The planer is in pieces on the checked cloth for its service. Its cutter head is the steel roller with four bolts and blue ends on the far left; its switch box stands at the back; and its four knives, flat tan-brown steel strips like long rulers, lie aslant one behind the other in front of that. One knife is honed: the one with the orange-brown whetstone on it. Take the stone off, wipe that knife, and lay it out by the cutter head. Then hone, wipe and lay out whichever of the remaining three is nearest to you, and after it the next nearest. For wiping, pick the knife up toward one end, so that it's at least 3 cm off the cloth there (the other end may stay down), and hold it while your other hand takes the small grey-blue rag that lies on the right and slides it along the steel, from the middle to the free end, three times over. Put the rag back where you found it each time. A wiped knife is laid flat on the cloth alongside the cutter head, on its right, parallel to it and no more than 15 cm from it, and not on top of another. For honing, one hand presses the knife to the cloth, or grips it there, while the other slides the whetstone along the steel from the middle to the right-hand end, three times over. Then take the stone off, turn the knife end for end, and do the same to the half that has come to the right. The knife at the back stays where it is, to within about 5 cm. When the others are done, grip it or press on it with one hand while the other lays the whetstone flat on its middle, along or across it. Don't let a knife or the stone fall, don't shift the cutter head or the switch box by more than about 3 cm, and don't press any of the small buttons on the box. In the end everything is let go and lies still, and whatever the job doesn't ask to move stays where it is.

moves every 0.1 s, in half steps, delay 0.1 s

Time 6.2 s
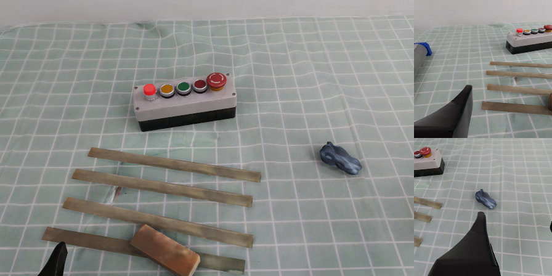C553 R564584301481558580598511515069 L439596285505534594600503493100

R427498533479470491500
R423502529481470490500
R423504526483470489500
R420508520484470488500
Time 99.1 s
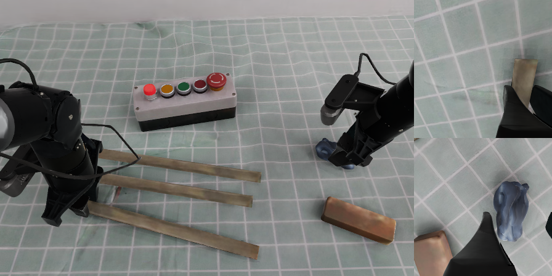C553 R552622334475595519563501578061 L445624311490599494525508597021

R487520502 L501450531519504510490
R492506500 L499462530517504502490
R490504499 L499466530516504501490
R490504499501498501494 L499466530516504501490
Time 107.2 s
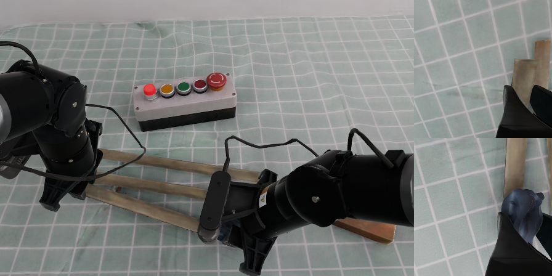C553 R505623298460590515527496596031 L446617315484599502527502596021

R546482472490498490500
R497480486490498493500
R458474504494498497500
R428470523
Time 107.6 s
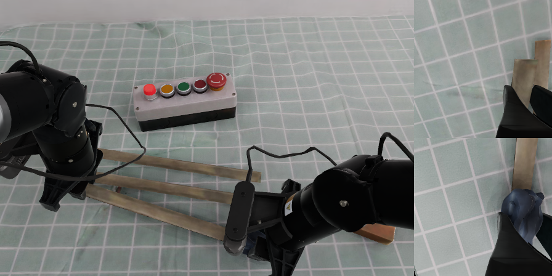C553 R511624294465593510527500596031 L446617315484599502527502596021

R419470527502498504500
R417472526
R418472524502500504500
R418470524
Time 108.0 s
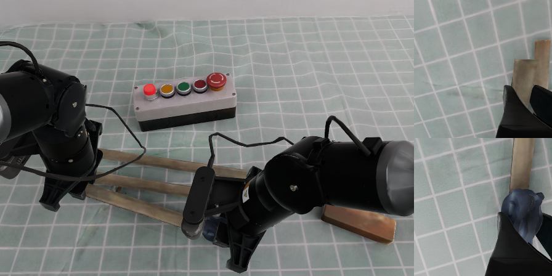C553 R498622299463592510527500596031 L446617315484599502527502596021

R418468524503500503500
R418466524
R418468524503498503500
R418470524
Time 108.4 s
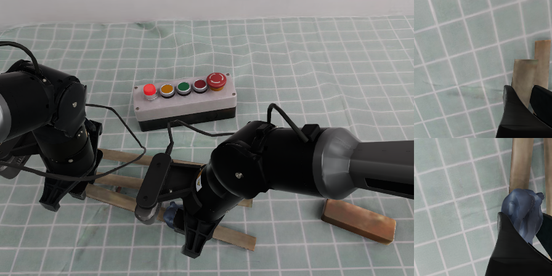C553 R484620303461592511527500596031 L446617315484599502527502596021

R421472524500500503500
R449492515
R476514508
R523522494
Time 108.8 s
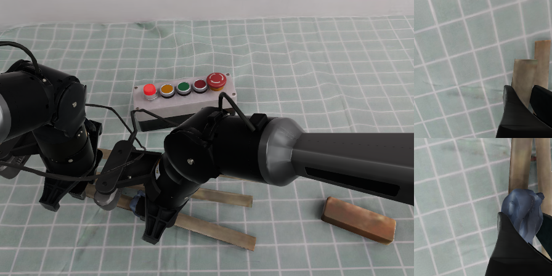C553 R473618306460591511527500596031 L445617315484599502527502596021

R552526483501498496500
R577532477498498493500
R594536468494498489500
R604538467491500486500
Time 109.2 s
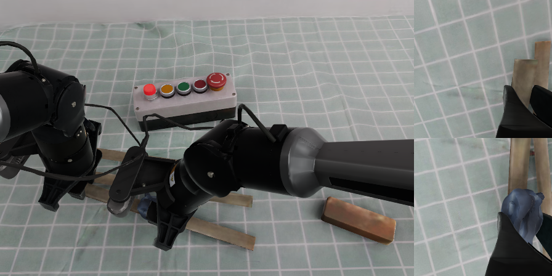C553 R477619305456589515527497596031 L445617315484599502526502596021

R603538465491500486500
R604538464490498485500
R605538462490498485500
R605538460490498485500
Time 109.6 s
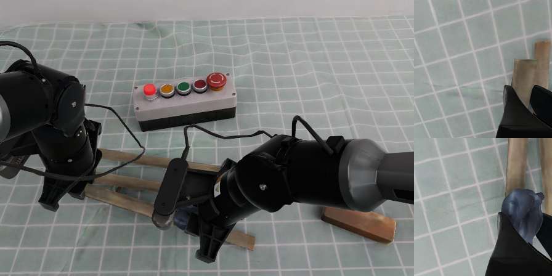C553 R491621302457589515527497596031 L445617315484599502526502596021

R604538458490498485500
R604536458490498485500
R602534457488498486500
R574508463490498487500
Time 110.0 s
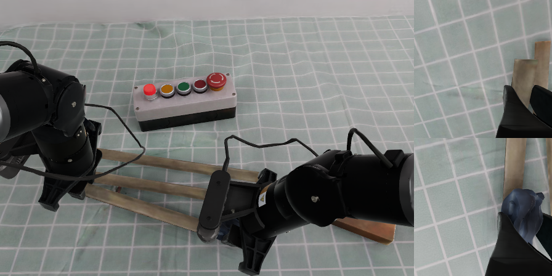C553 R505623299460590516528495596031 L445617315484599502526502596021

R547482471488496489500
R498480484489498492500
R459474505494498497500
R431470523
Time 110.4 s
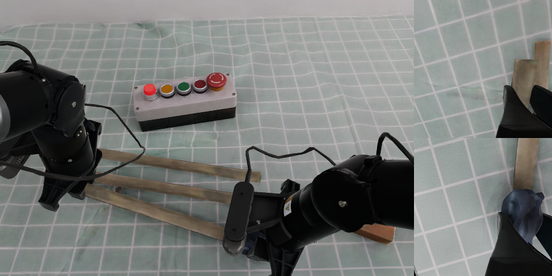C553 R511624294465593510527500596031 L445617315484599502526502596021

R419470527502500504500
R417472526
R418472524502498504500
R418470524
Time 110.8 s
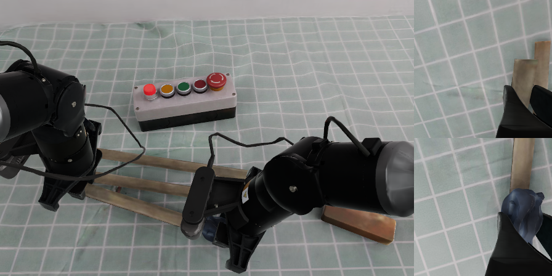C553 R498622299463592510527500596031 L445617315484599502526502596021

R417468526502498504500
R418466524
R418468524503500503500
R418470524
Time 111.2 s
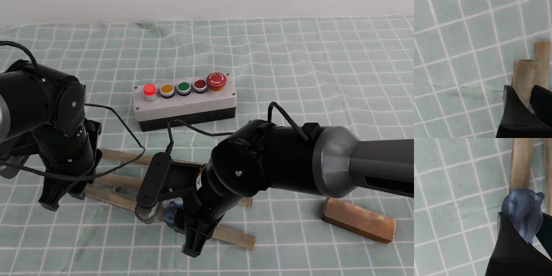C553 R484620303461592510527500596031 L445617315484599502526502596021

R421472524503500503500
R449494515
R476516508
R523522494
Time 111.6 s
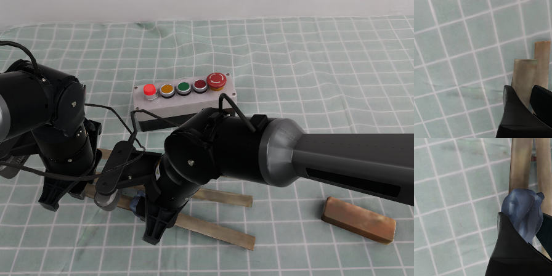C553 R473618306459591511527500596031 L445617315484599502527502596021

R552526486500500497500
R576534479498500493500
R594538468493498487500
R604540464490498485500
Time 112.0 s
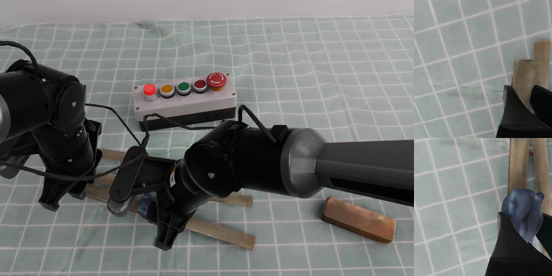C553 R477619305456588515527497596031 L445617315484599502527502596021

R604540464490498485500
R605540462490498485500
R607540461490498485500
R605540460490498485500
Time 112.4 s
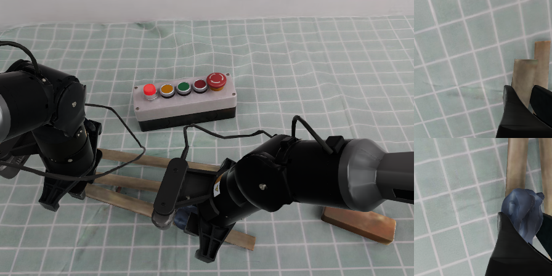C553 R491621302457589515527497596031 L445617315484599502527502596021

R604538458490498485500
R605536457490498485500
R604536455487498485500
R577508463488498486500
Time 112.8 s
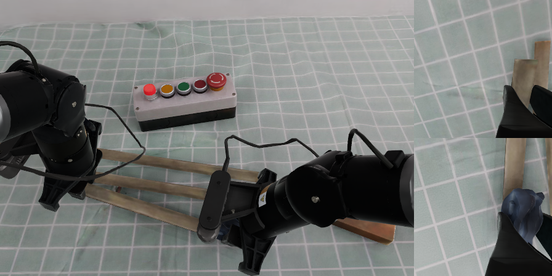C553 R504623299459590516528495596031 L445617315484599502527502596021

R547482471488498489500
R531456477487496490500
R520430491493498493500
R527432523499506499500 L485498505498500490490
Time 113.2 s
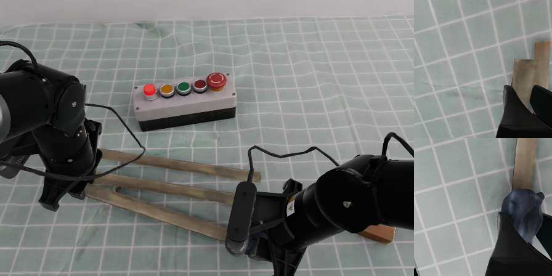C553 R513622293465593509526500597031 L445617315484599502527502596021

R541446544503514500500 L472496509495500482490
R552466558503518500500 L458498518495510479490
R555476561501516499500 L457498525495518479490
R557480562501514499500 L455504529494532486490
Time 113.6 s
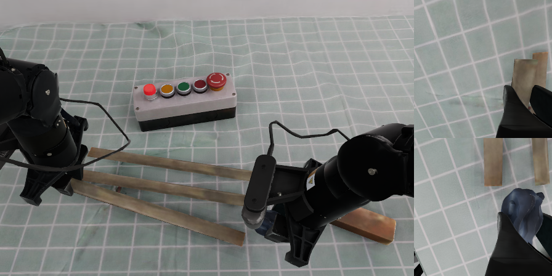C553 R520617300467594511534501594031 L440616317491600501530502595021

R557482562501514499500 L457510531494540492490
R555486558500516500500 L458512532494544494490
R555488558500518500500 L457512533496544496490
R554488560500518500500 L457512533496546496490
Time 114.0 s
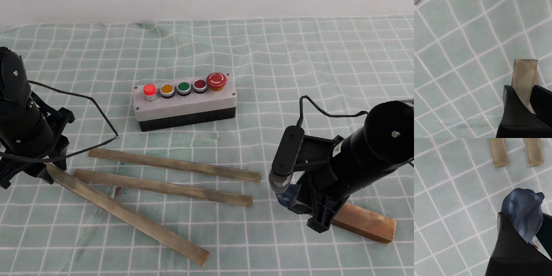C553 R529617310470594515543500590031 L431617322495600500551502586021

R554488560500516500500 L454512534497546494490
R554488560499516501500 L455512532497546494490
R555488558499516501500 L455512532496544496490
R555486558499516501500 L455514532496544496490
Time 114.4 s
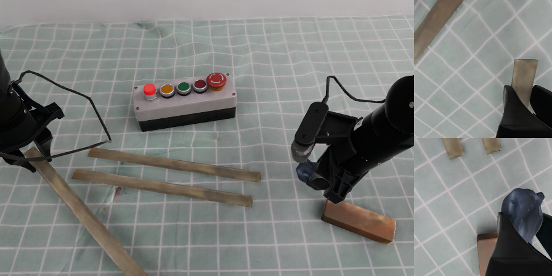C553 R539618320472594518553499585031 L423618329496600501572502570021

R555486558500518500500 L455514532496544496490
R551486554500516500500 L455514532496546496490
R548486551500514500500 L455512532496546496490
R532486533500508500500 L455512532497546494490
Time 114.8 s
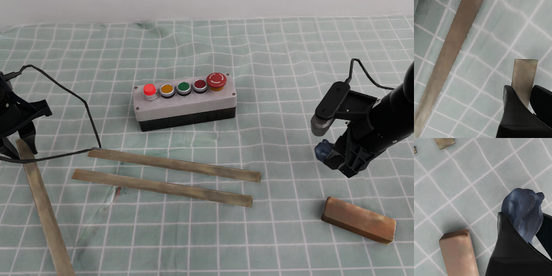C553 R548618329474594521561499579031 L415619335497600500588503548021

R515486517 L458512529497542494490
R504484507 L472510518497530494490
R502484504 L478510515496526496490
R502484504 L481510515496522496490
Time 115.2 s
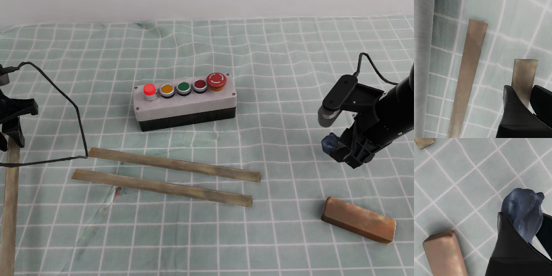C553 R550618332475594521563500577031 L408620340498600500596502527021

R502484504 L481510515498522496490
R503486503 L482510510498518496490
R501490501 L489508506498512496490
R501492501 L492508506498510496490
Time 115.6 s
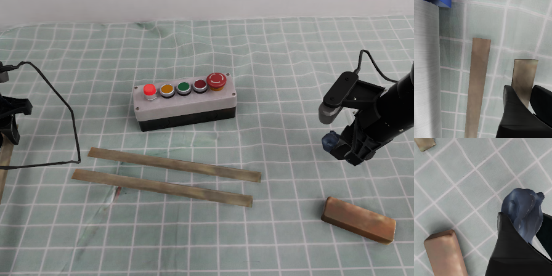C553 R550617332474594520563500578031 L404620342498600500599502515021

R501494501 L490508507497510494490
R501494501 L489508509497510494490
L487508507498512496490
L492508503498508496490
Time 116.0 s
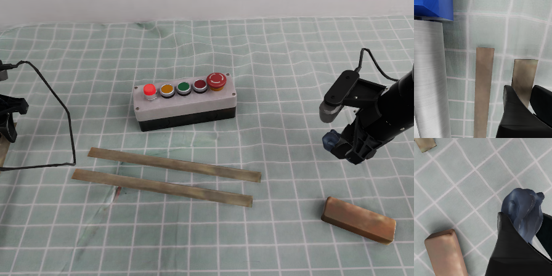C553 R550617332474594521563500578031 L402621344498600500600502508021

L496506502
L500506500
L503506497
L503506497
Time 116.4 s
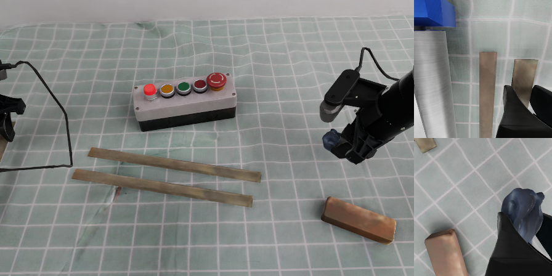C553 R550616332474594521563500578031 L401621345498600500600502505021

L503506497
L503506497
L500504497
hold
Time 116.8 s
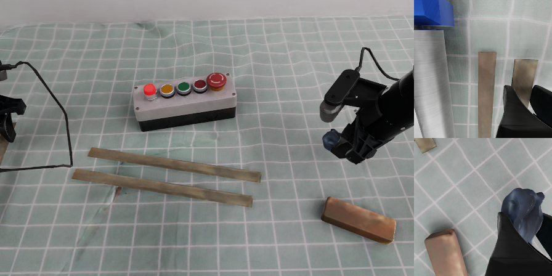C553 R550616332474594521563500578031 L401622345500600500600500506021

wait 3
R500512500 L501512499
R500524500 L501524499
R500536500 L503534500497500500490
R500548497 L503540500
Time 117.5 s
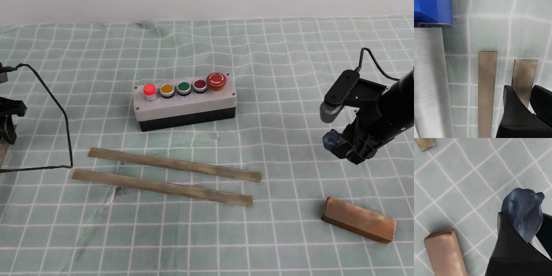C553 R551617332475594521562499578031 L401623344501600498600499506021

R499552499 L502530504
R499550499 L502518504
R497536500 L502508507
R499524499 L502504504
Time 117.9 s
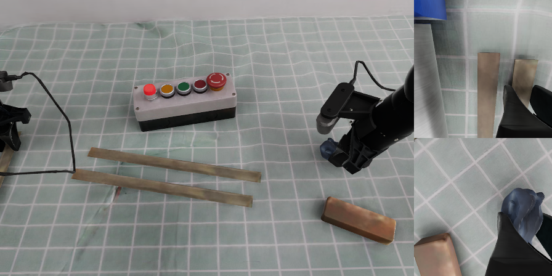C553 R551623332475595520562499579031 L401627344501600497600499506021

R499516499499504501532 L502504504503500503514
R499516499499504501532 L503504506501500501510
R499516499499504501520 L502502504501500501507
R497514497
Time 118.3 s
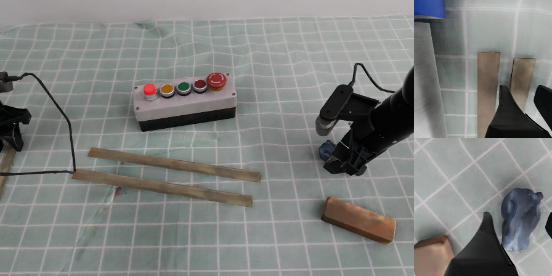C553 R551624332475594521562499579061 L402627344501600497600499506030

R498512496
R499508499
hold
R499480499 L499482501
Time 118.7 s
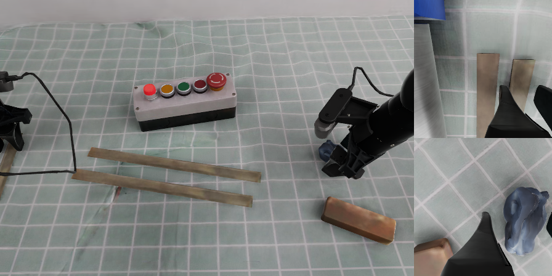C553 R551626332475594521563500578063 L402627344501600497600499506030

R499458499 L499460501
R500436497 L508454497503492500500
R501420496 L518450493504482501500
R505438472499490499500 L535466487501468501510
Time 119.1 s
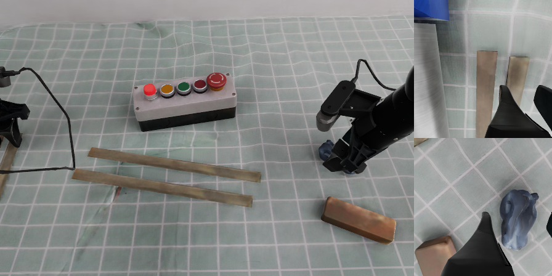C553 R550620332474594522564500577063 L402624344501600498600500509030

R510460446499484499500 L548484476497458500511
R513482429499480499500 L553496473496452499506
R515496420497478497500 L553498473499450499500
R514502419499478499500 L552496478500450500500
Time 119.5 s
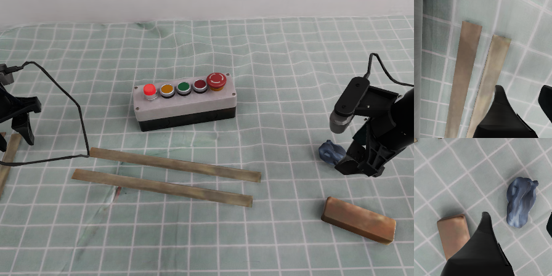C553 R552615325473594520559500581063 L410621340501600497595500531040

R512502421500480500500 L552496480501450501500
R512502421500480500500 L552496480501448501500
R512502423500480500500 L552496480501448501500
R513500429500480500500 L550496479501450501500
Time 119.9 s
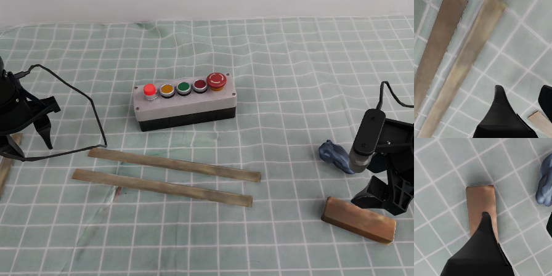C553 R554616312472594516550500587063 L420621336501600496582501557040

R510500435500482500500 L550496479503450503500
R505498455499488501500 L550498479503450503500
R501498473499492501500 L550498479501448501500
R500496489 L550498479501448501500
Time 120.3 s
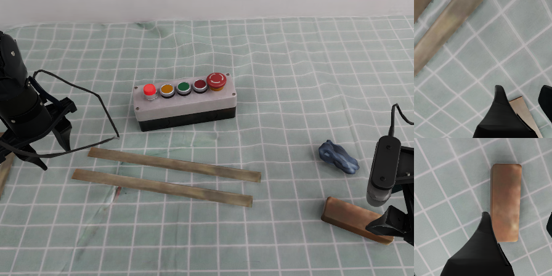C553 R556616303471594515543499590063 L429621332501600497563502578040

R500496492 L548496479501452501500
R500496492 L532496487501466501500
R498496493 L527496490501470501500
R498496493 L524498490501474501500
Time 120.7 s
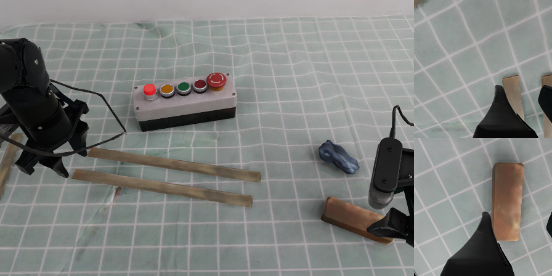C553 R556616303470594515542499591063 L437621329500600497542503591040

R498498496 L524498490501474501500
L521498490501478501500
L511496494501486501500
L510496496501488501500
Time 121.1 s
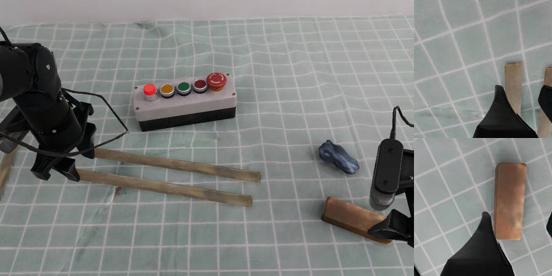C553 R556616302470594514541500591063 L441622327500600497529503596040

L510496496501488501500
L513496493501486501500
L514496491501486501500
L510496496501490501500
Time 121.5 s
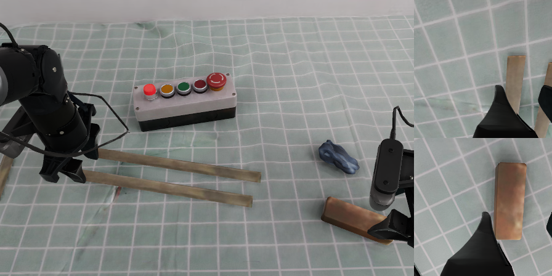C553 R556616302470594514541500591063 L443622326500600497522503598040

L504498498
hold
L497498500
L497498497
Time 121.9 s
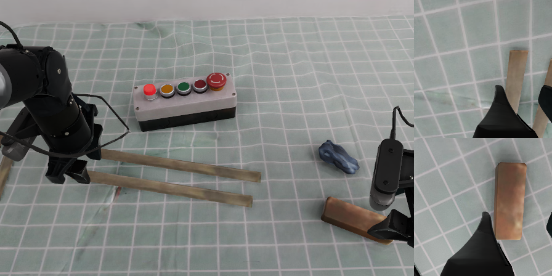C553 R556616302470594514541500591063 L444621326500600498518502598040

L497496497
hold
hold
hold
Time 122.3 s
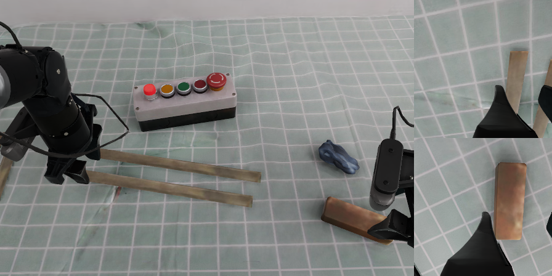C553 R556616302470594514541500591063 L444621326500600498518502598040

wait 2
R494512503 L500516500
R492526506 L501532501
R486540509 L501546501
R483550512 L501554501
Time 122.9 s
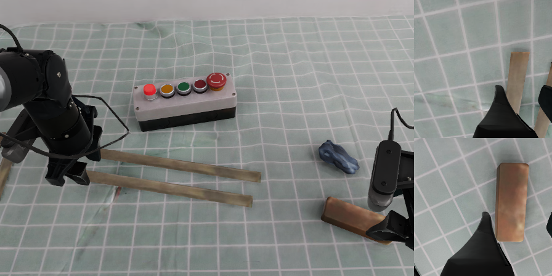C553 R555618302469594513541501591063 L444623326500600499519501598040

R483550515 L501542499
R485548513 L500526500
R490532510 L500514500
R494518506 L500510500
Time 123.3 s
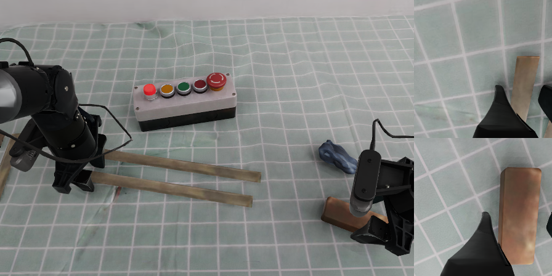C553 R553624303469594513541501591063 L444628326500600499519501598040

R500510503 L500510500
R501508501 L501510499
R500508500500500497494 L501506499497498500460
R500508500499500499494 L500506500497498500460
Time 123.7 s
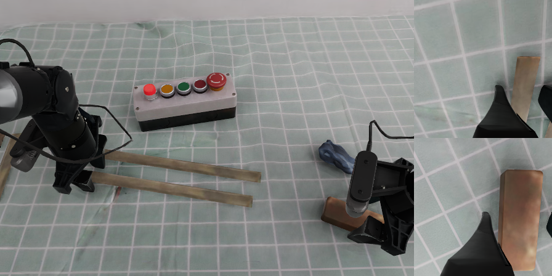C553 R552625304469594514541500591061 L444628326500600499518501598033

R500508500499500499488 L500506497497498500474
R501506501500500500488 L499506499497500500479
R501502501500500500488 L500504500497500500479
R500500500500500500488 L500504500499500499479
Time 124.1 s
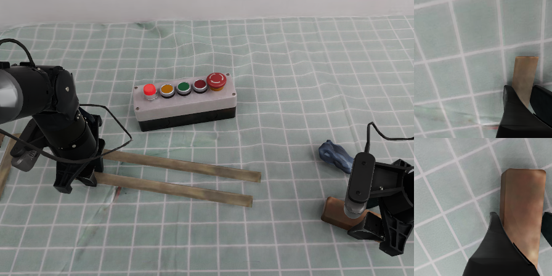C553 R552626304470594513541501591045 L444628326500600499518501598021

R500500500500500500488 L499504499
R500500500500500500488 L500504497
R500500500500500500488 L500504497
R500500500500500500494 L500504497
